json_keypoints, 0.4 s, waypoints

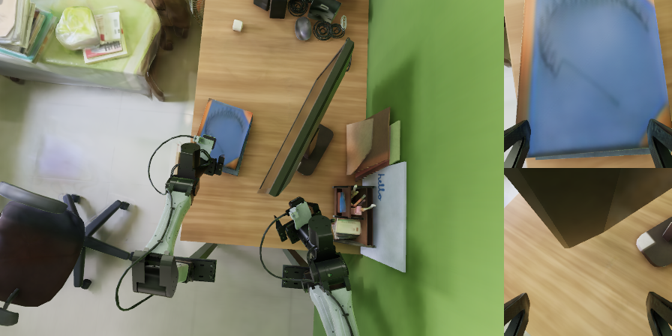R 243 -114 205, 54 42 -73, 55 -83 -7, 97. L 428 175 104, 57 -18 -80, -24 -97 5, 97. Camera 255 9 1111, 13 1 -99, 7 -100 0
{"right": {"points": [178.0, -164.7, 292.3, 210.9, -65.3, 209.4, 275.7, -162.9, 201.2]}, "left": {"points": [359.1, 196.7, 199.8, 414.1, 117.7, 107.2, 441.8, 231.6, 100.9]}}

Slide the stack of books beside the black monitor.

{"right": {"points": [178.2, -164.7, 292.4, 210.7, -65.0, 209.4, 275.9, -163.1, 201.0]}, "left": {"points": [503.7, 244.4, 182.4, 532.9, 136.7, 108.7, 581.8, 238.3, 74.0]}}
